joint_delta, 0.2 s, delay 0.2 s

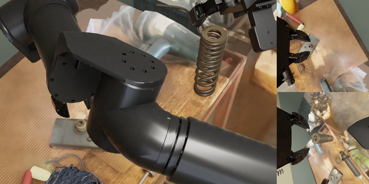R joints -144 -37 114 -149 -13 50 83, 346 -148 239, 40 -31 -86, 61 79 0, 87. L joints -110 18 -113 -56 132 78 20, 532 135 90, 7 -4 -100, -49 -87 1, 44. Camera 83 561 885, 35 -53 -78, -84 -55 0

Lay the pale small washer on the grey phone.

R500500500500500500500501 L470489487514513518487501
